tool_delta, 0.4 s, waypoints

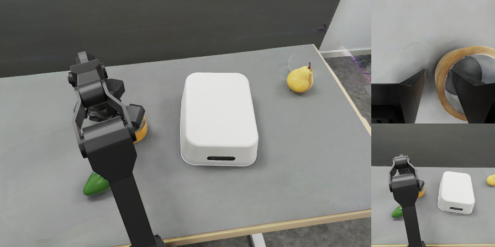R -205 692 533, 9 97 22, 96 -3 -26, 41. Camera 709, -1 79 61, 100 1 0

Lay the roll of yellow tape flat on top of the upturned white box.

R500500500500500500459
